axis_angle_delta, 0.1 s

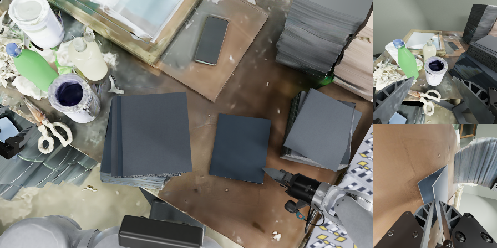R 244 -238 41, 36 80 -48, 12 47 87, 9. L 245 395 242, 74 -33 -59, -38 -92 3, 83. Camera 109 -26 1010, 24 4 -97, 16 -99 0

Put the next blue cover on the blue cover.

right position: 0.2 0.1 -0.8; rotation: -0.66 0.72 -0.21 4.7; gripper: 1.3
